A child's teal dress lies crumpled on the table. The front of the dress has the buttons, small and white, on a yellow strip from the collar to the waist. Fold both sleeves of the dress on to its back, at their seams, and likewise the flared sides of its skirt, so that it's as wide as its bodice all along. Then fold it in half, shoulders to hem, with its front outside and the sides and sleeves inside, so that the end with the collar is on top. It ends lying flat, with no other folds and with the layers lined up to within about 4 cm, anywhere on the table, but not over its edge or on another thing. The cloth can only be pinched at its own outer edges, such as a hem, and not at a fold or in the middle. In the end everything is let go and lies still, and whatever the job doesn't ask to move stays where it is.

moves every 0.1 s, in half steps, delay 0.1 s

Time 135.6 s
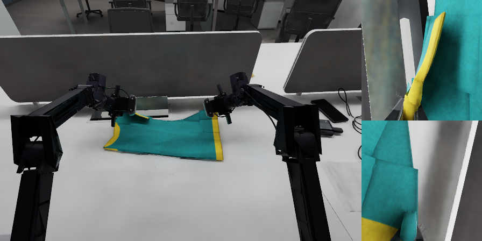C544 R535641416456574551474435571011 L443639413540575552494559419012

R497462434506520498490 L510482429466484497490
R499480460504514500490 L508486450478490496490
R500504470502514500490 L503506460480490496490
R503516466502514502490 L505520460476490496490
R500508476502510502490 L504510470482494497490
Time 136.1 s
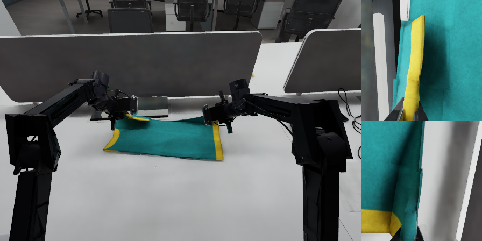C544 R536640404464574557481435574011 L444639402535585539502541409012

R495504484504508504490 L504510474484494495490
R497506484504508504490 L506516478485494493490
R497508484502508504490 L506520478485496493490
R497504488502508504490 L506518478485496493490
R499502486502508506490 L508510481485496491490
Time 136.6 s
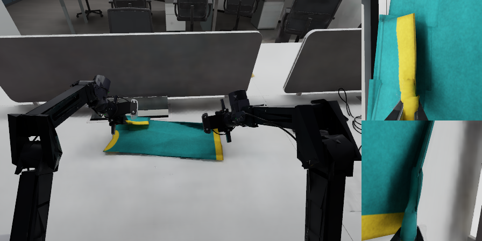C544 R536645399467573559487434574011 L443644398534589531508530405012

R499506484500508506490 L509506483487496491490
R497504488498504504490 L509504485489498491490
R497506486498504504490 L509502487491498491490
R499510482496506504490 L509502485491498491490
R500514480496508504490 L509504485489498491490
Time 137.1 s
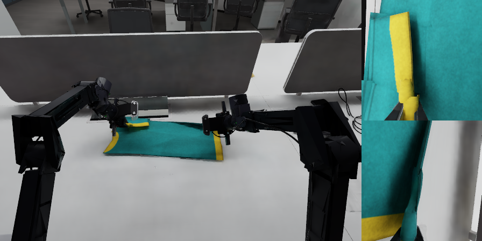C544 R536645398467571563491432573011 L444646396535590526512524404012

R500516480494508504490 L509504485489498491490
R499514482494504502490 L509500487491498491490
R499514484492502499490 L509496489495500492490
R499514486492502499490 L509494493496500494490
R499514486492500499490 L507494492496502494490
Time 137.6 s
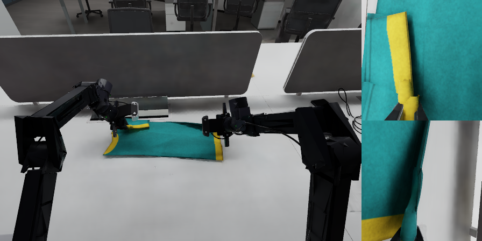C544 R536645397468569565496430571011 L444648394536591523515518403012

R501514486492500499490 L507494492498502494490
R501514486492500499490 L507496492498502494490
R499512486492500499490 L504494496
R499512488492500499490 L502488500
R501512490494500500490 L502490500
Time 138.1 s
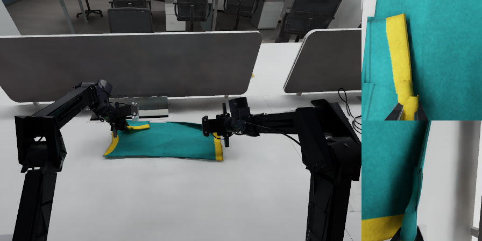C544 R536645396468569565496431572011 L445648393538590521515516403012

R501510492 L500494500
R500510494
R502508494
R500508494
R500508496
R502506496
R502506496
R502506498
R502504498
R502504498
R502504498
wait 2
R499458512498492496490 L500456502514506505490
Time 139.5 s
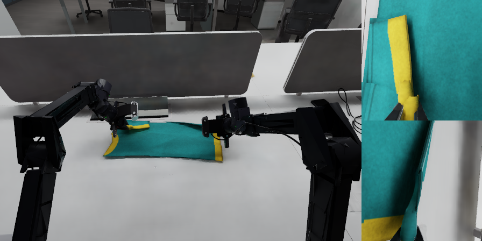C544 R536646396468570564496432573011 L445647393538590521515517403012

R498412524499484492490 L500412504527514508490
R494376524507480492490 L500382504539516511490
R492346529520480496490 L500384500541514511490
R490330523528482500490 L499394492539512511490
R491322515530484502490 L499394488539510509490
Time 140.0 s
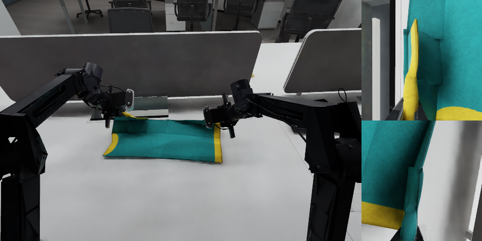C544 R537636395467578553485440579011 L445627393537586536506536407012

R492324501532488502490 L499390484539508509490
R492324493534490503490 L500386480540506507490
R495324488536490505490 L502390474536506507490
R495324484536490505490 L500392470534504505490
R494326475536492505490 L501396464530502504490
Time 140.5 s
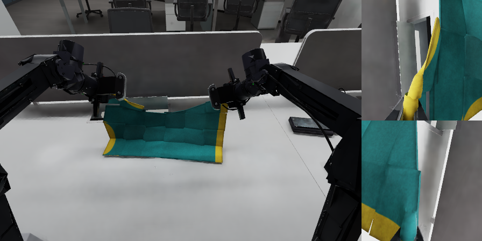C544 R537604390463573557478434572011 L445597385538572558497564423012

R494328469536492505490 L501396462526502504490
R495332460536494505490 L504400454522502504490
R498338452534494507490 L502408444518500503490
R499346440534494505490 L501414432516500503490
R501354432534496505490 L502418426516498503490
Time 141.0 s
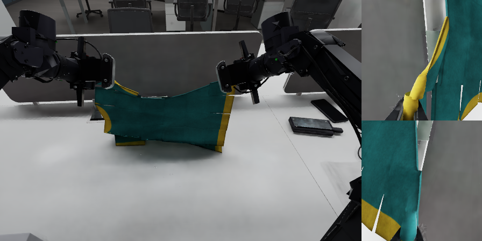C544 R537577378460567563477427564011 L447572372539560570494577437012

R501378432532496504490 L501442430510498503490
R503398438530498504490 L501464436506498502490
R502410442528498504490 L500478442
R500426470526500506490 L498488468
R501430466526500506490 L499492464
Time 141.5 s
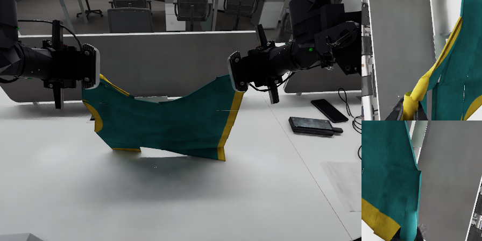C544 R538563360459563566475423558011 L448558354540555573492582443012

R502434454526500506490 L500494452502496502490
R501428436526500506490 L501488436
R501430462525500508490 L499490464
R501442464523502508490 L499502464
R502450452522502506490 L500508452498494502490
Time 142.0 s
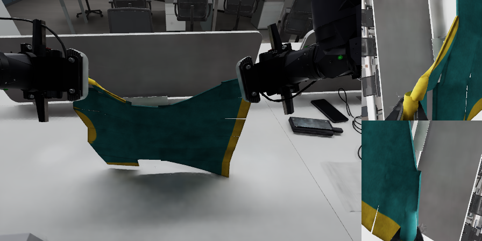C544 R539559347458562567474422556011 L449554341540554574492583444012

R503442434523500508490 L501502434
R503442458523500508490 L499500460
R503448460521502508490 L499506462
R502452450521502508490 L500510454498494500490
R505448440521502510490 L500504442
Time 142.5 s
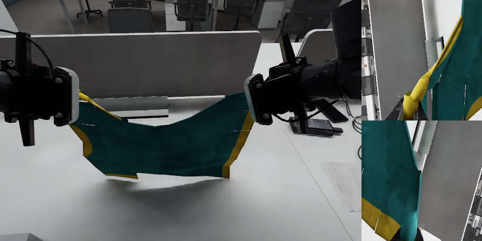C544 R539559332459562567472422556011 L450554326540554574491583444012

R505448440521502512490 L500502442
R504452442519504512490 L500506444498494502490
R503454460519504514490 L497508462498492502490
R504452468517506513490 L496506472498492502490
R502454472517506515490 L498504476498492502490
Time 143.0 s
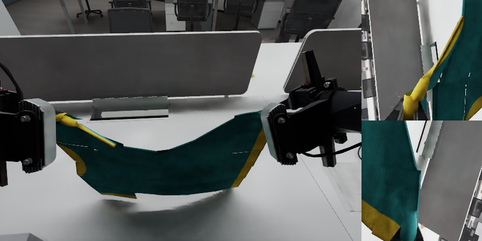C544 R540558316459561567469421553011 L451554309542553574491583445012

R502454474517506517490 L498504478498492500490
R503454488515508519490 L497500492500490500490
R502454494513508519490 L498500496502490500490
R499456492513506519490 L498500496502492500490
R499456492513504519490 L496498496502490500490
